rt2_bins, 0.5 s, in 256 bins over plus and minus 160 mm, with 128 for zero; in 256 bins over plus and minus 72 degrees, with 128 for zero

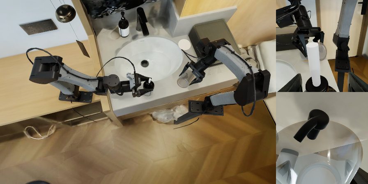R 120 -234 154, -41 51 -75, -60 -77 -20, 70. L 40 -32 234, 20 -98 -1, -98 -20 -1, 56. Camera -237 13 980, 30 1 -95, 8 -100 2

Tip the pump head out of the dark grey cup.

0 119 135 130 127 125 128 179 128 128 128 128 128 128 113
